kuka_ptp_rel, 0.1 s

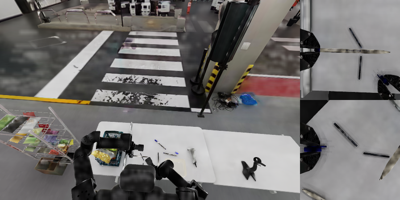R joints -15 -32 49 -111 -61 67 -36, 296 -52 36, 27 23 -93, 63 -78 -1, 12. L joints -93 33 -114 -108 50 62 -25, 395 132 145, 0 -4 -100, -100 1 0, 6. Camera -56 -59 1377, 70 3 -72, 5 -100 1

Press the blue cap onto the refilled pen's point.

R: PTP_REL {A1 -0.29, A2 -0.97, A3 -0.35, A4 -1.78, A5 -0.62, A6 1.45, A7 -0.76}
R: GRIP(0.0)
L: GRIP(0.0)
